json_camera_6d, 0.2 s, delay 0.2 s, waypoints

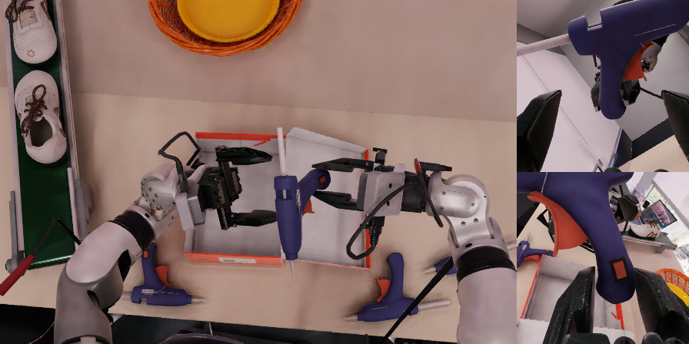R 77 10 743, -94 -13 30, 10 -99 -10, 28. L 16 20 739, 87 -1 -50, 20 92 33, 72. Camera 1002, 0 -32 -95
{"right": {"position": [0.077, 0.010, 0.743], "rotation": [-0.313, 0.067, -0.947, 0.102, -0.989, -0.104], "gripper": 0.028}, "left": {"position": [0.016, 0.020, 0.739], "rotation": [-0.458, 0.381, -0.803, 0.198, 0.925, 0.326], "gripper": 0.072}}

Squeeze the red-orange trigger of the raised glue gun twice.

{"right": {"position": [0.078, 0.009, 0.740], "rotation": [-0.296, 0.061, -0.953, 0.115, -0.988, -0.099], "gripper": 0.000}, "left": {"position": [0.017, 0.021, 0.739], "rotation": [-0.461, 0.380, -0.802, 0.190, 0.925, 0.329], "gripper": 0.072}}
